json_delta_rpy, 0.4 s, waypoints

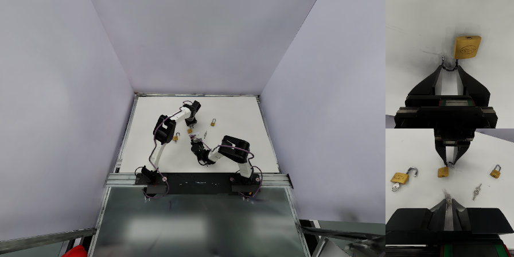R 278 14 19, 92 21 -33, 25 -96 10, 14. L 424 53 23, 33 9 -94, -35 94 -4, 26. Camera -198 40 992, 52 0 -86, 0 -100 1

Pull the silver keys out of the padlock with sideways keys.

{"right": {"position": {"x": -14.3, "y": 23.6, "z": 1.8}, "rotation": {"roll": 5.1, "pitch": 0.3, "yaw": 3.5}, "grip": 0.00}, "left": {"position": {"x": 12.7, "y": -56.3, "z": 20.4}, "rotation": {"roll": -12.2, "pitch": -4.3, "yaw": 0.4}, "grip": 0.00}}
